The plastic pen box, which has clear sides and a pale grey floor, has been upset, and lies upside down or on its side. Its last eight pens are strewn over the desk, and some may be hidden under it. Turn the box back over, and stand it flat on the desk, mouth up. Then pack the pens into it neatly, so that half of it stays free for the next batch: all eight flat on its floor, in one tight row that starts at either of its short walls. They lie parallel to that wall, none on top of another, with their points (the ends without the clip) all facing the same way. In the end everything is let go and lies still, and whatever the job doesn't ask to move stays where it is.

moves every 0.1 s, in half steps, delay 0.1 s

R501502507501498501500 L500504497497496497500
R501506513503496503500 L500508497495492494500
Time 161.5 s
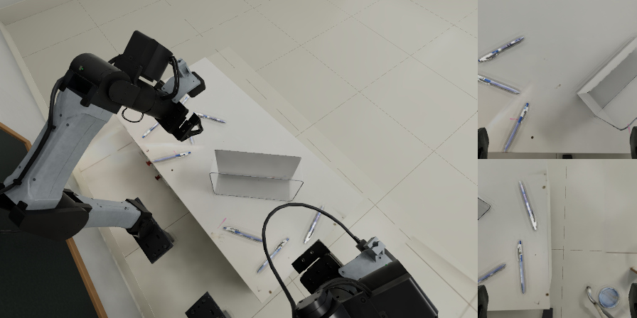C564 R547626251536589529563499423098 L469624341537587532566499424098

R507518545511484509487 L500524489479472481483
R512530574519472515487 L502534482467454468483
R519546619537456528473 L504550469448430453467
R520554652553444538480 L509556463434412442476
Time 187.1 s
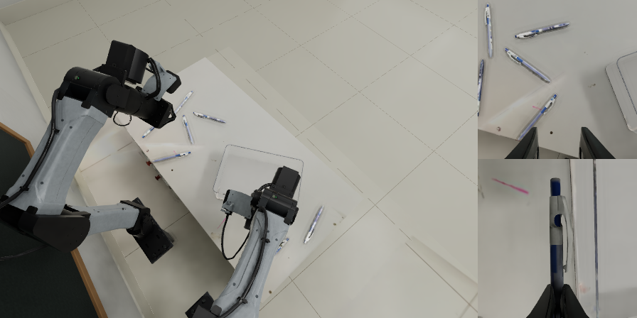C564 R511670293483595524535483592007 L454634351528587541583500444030

R551464516480604470500
R561486530488626461500
R575490539498638455500
R586482548517646448500
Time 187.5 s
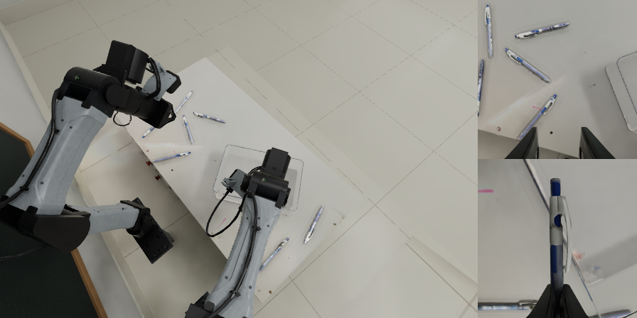C564 R514669298506599515572485567007 L454634351528587541583500444030

R595472559531650443500
R601476566543640446500
R605480576550628448500
R604490575545596457500
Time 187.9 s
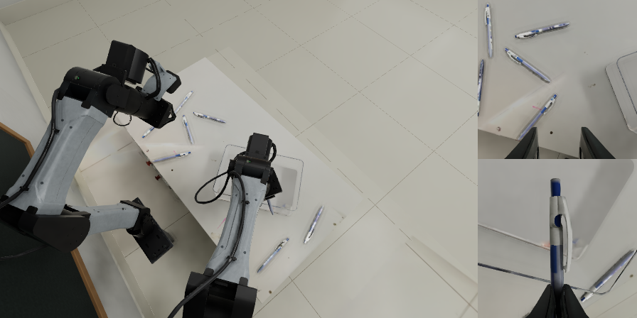C564 R523672308536593510592463511007 L454634351528587541583500444030

R598492575538570464500
R579484557528542474500
R564474539522526479500
R550464518516518482500
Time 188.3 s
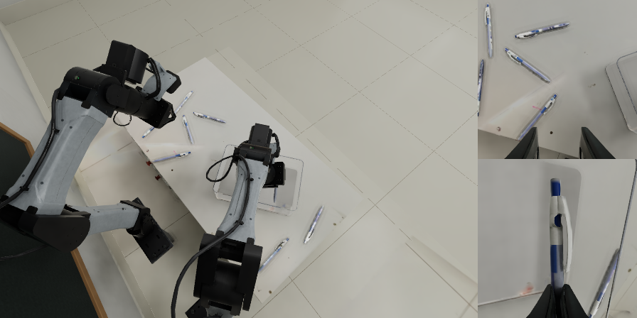C564 R531677318546588509588456485007 L454634351528587541583500444030

R544460508513514485500
R538460505510510485500
R535464502509508486500
R534466501509508486500
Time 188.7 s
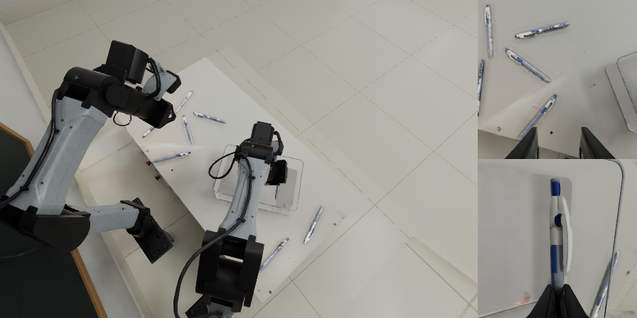C564 R532676319547588510588455482007 L454634351528587541583500444030

R534466501509508486500
R531468501507508487500
R521472502507504490500
R510478502506502495500
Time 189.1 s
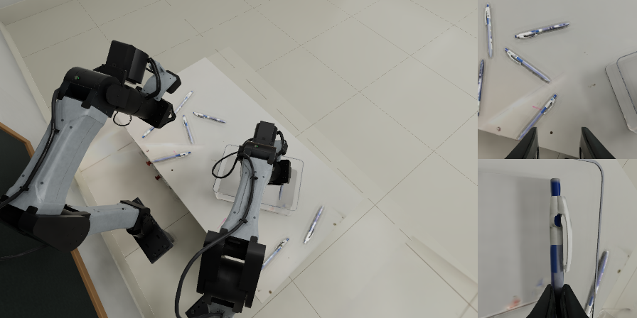C564 R536674319552585510585451478007 L454634351528587541583500444030

R501486501
R499488499
R497488500
R497488500
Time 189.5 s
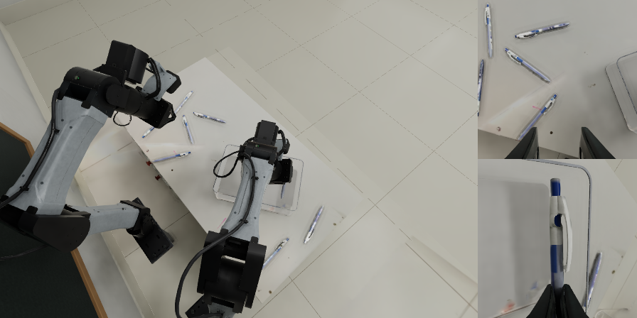C564 R536673319553584510584450478007 L454634351528587541583500444030

R497490500
R497496500
hold
hold
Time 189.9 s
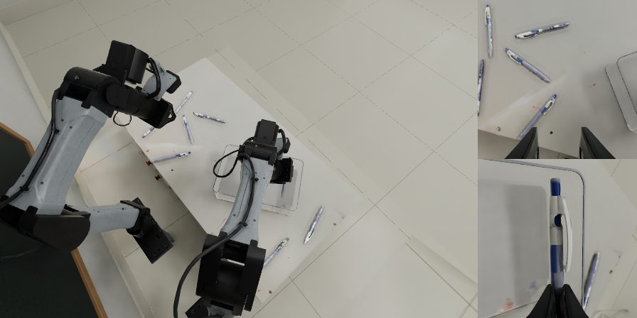C564 R536672319553584511584450477007 L454634351528587541583500444030

R497504500
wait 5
R501510499
R503516497
R513544496
R521574494
R531602490
R537614495
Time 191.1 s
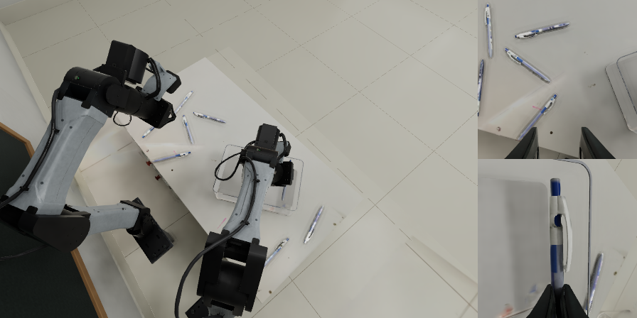C564 R539679317553584510583450476007 L454634351528587541583500444030

R535612502
R532612508
R525598506499494501500
R521582505499494501500
